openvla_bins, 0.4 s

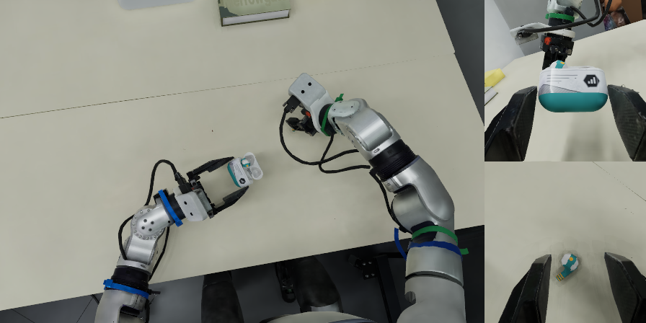R 113 -99 753, -44 -16 88, 65 -73 20, 39. L -12 25 649, 87 -47 14, 45 88 15, 53. Camera 747, 0 -25 -97

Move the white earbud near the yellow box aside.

126 135 139 128 127 124 124 128 128 128 128 128 128 40
